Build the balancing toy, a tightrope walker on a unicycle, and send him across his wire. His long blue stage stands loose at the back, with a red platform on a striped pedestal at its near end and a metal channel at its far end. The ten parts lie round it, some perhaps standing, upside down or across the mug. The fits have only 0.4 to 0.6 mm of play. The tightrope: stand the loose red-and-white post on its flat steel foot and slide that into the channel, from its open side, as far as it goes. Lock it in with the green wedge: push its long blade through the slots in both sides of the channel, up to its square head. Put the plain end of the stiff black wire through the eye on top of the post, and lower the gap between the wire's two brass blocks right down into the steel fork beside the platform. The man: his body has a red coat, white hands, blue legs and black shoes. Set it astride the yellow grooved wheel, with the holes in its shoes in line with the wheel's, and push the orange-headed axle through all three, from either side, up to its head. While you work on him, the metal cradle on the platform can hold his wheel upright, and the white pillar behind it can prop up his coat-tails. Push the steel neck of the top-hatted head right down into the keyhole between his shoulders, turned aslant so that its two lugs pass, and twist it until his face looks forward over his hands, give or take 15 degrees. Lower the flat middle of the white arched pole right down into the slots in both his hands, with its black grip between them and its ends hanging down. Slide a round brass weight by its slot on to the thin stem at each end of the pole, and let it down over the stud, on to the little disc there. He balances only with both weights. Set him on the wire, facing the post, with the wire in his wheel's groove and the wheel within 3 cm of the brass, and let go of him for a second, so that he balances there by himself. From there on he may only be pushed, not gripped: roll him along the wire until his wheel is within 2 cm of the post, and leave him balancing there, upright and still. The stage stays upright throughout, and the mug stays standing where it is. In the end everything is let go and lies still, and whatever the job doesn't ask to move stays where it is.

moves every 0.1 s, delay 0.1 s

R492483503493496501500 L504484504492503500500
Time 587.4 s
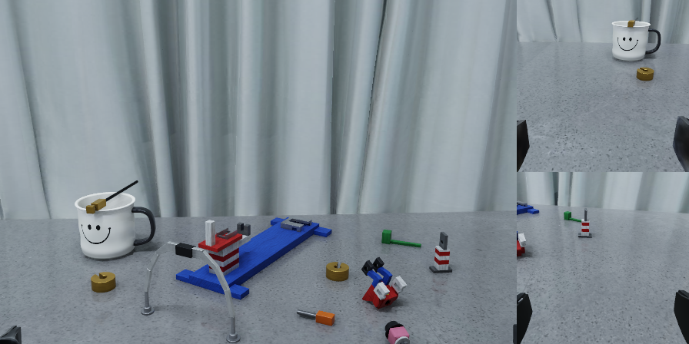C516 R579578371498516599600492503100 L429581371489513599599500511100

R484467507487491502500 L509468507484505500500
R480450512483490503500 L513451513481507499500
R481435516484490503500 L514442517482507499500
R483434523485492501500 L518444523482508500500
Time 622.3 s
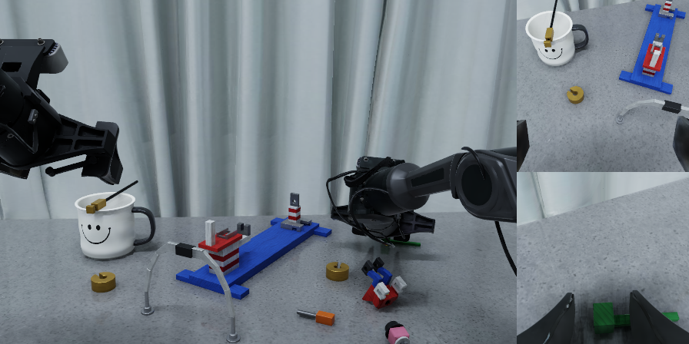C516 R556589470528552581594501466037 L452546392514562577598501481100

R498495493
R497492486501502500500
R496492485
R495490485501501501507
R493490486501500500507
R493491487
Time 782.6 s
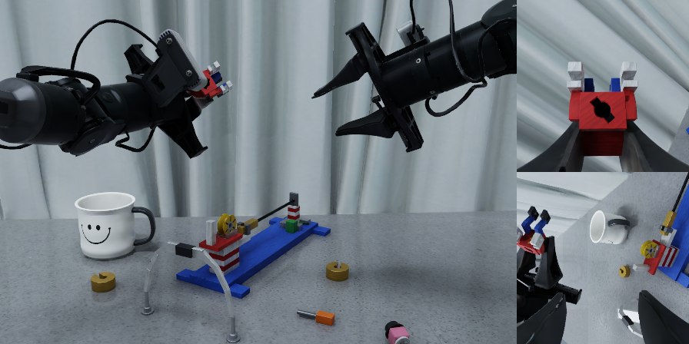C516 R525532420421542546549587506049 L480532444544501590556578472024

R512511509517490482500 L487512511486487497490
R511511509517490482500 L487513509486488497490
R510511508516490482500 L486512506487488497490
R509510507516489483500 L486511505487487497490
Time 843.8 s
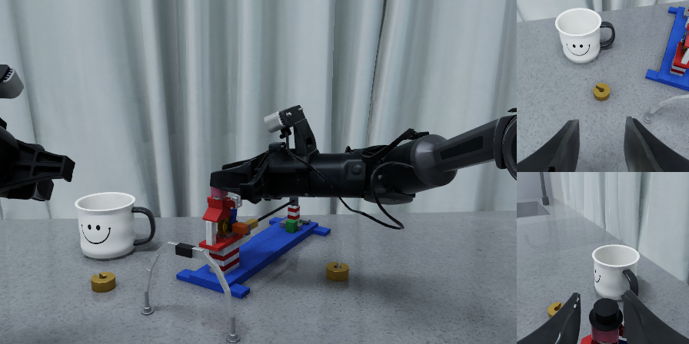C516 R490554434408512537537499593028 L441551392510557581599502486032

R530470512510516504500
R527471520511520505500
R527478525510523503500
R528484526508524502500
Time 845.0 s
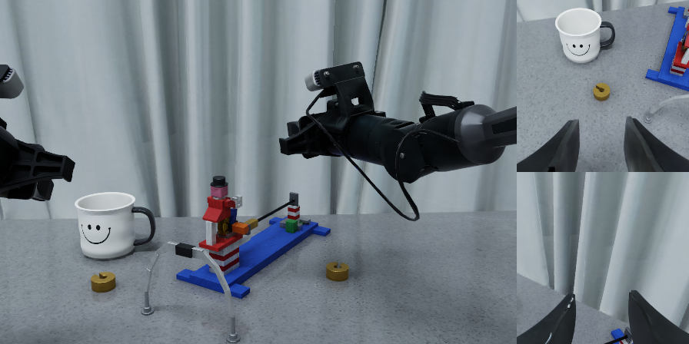C516 R518541444452510587586485549035 L441551392510557581599502486032

R495530483488498490500
R492529481489496489500
R491531478488495489500
R492528481490495490500
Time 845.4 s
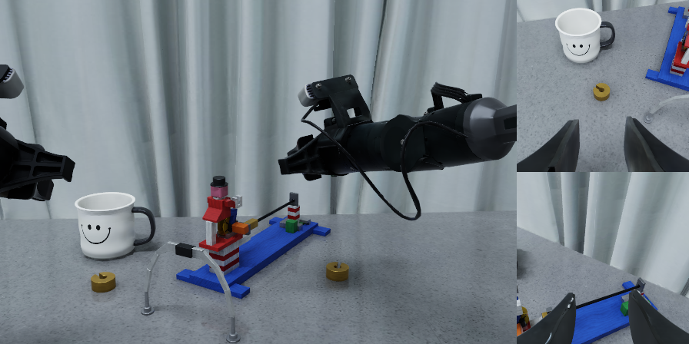C516 R517549437453530583584487553035 L441551392510557581599502486032

R492531478489495489500
R493534475487495488500
R495530479489496490500
R494530476489494490500
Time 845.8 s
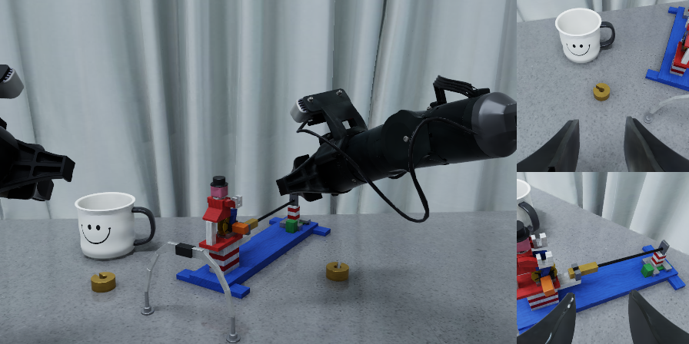C516 R516556428452547574581490558035 L441551392510557581599502486032

R492531473488491489500
R492529475489491490500
R486526472490489492500
R482524469491487494500
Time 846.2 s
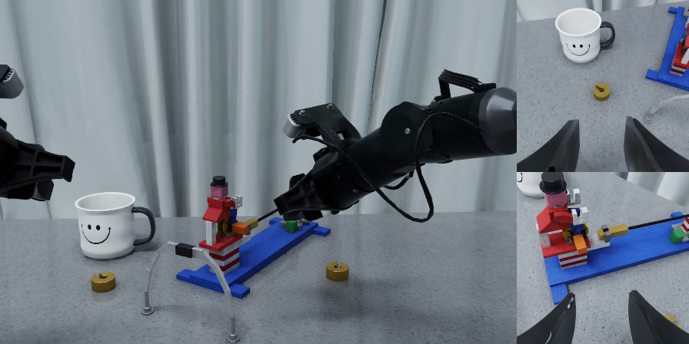C516 R513562419450559563576494565035 L441551392510557581599502486032

R482523470492486494500
R480519469493485495500
R478516469494484496500
R478515470495485497500
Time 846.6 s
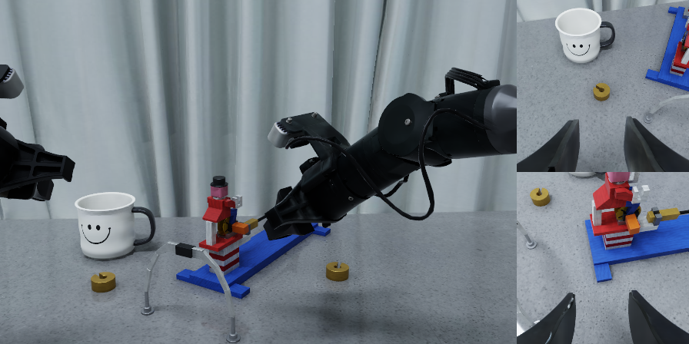C516 R507564408442564550565499576035 L441551392510557581599502486032

R485515479496489497500
R486515485498491496500
R487515488499492496500
R487514489499493496500
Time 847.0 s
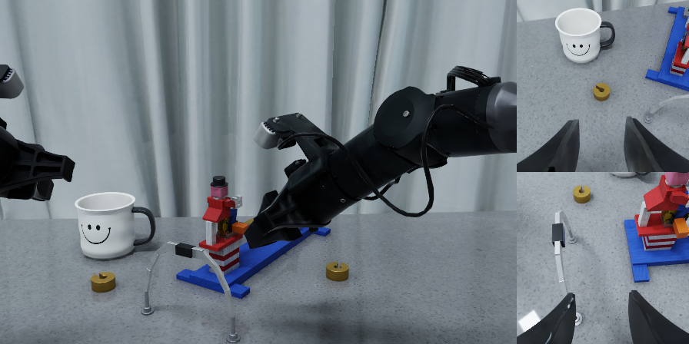C516 R501563401435564541556503583036 L441551392510557581599502486032

R488513491499494496500
R490514493499495496500
R491513495500496496500
R492512497500496496500
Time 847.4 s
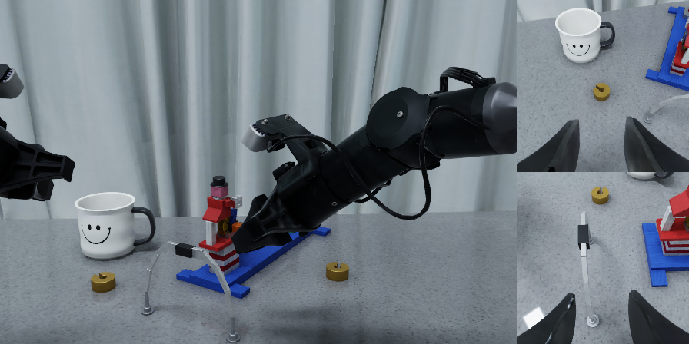C516 R498563397433564538551503586036 L441551392510557581599502486032

R492512497500496496500
R492511498500496496500
R493512498500497496500
R495514500500497496500
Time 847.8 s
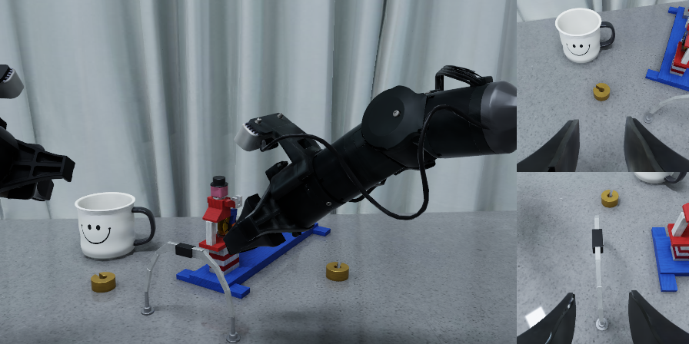C516 R496562395432563536549503587036 L441551392510557581599502486032

R497515502500498495500
R499515503500499495500
R499515503499499496500
R499515504499499496500
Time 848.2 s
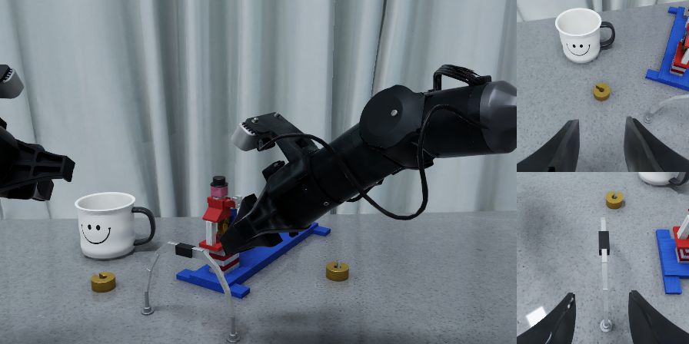C516 R495562395431563536548503588036 L441551392510557581599502486032

R499514504500499496500
R499510503500499497500
R500505502
R501502501
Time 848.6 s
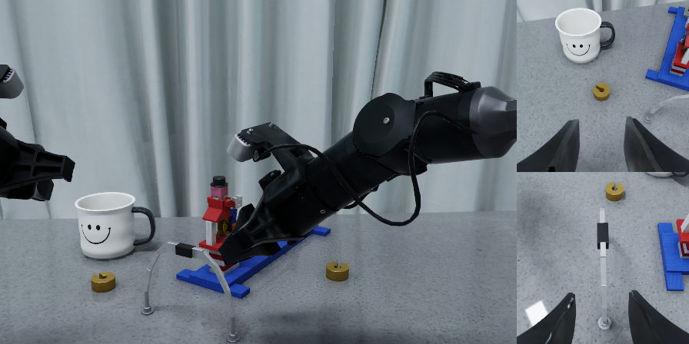C516 R494565395433566535547502588036 L441551392510557581599502486032

hold
hold
R493504505500501500484
R488508509501502501484
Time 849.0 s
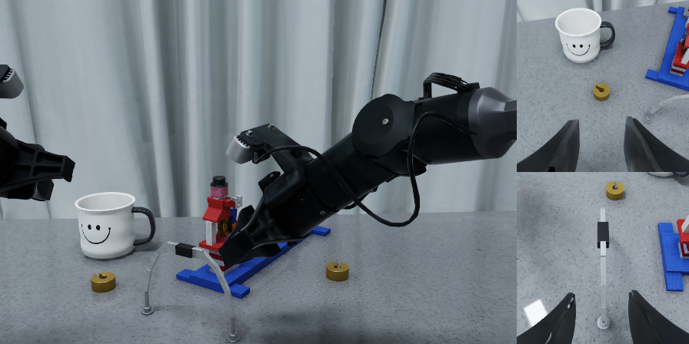C516 R494565395433566535547501588032 L441551392510557581599502486032

R486508512501502502492
R487506511501502502500
R490502509501502502500
R491500506
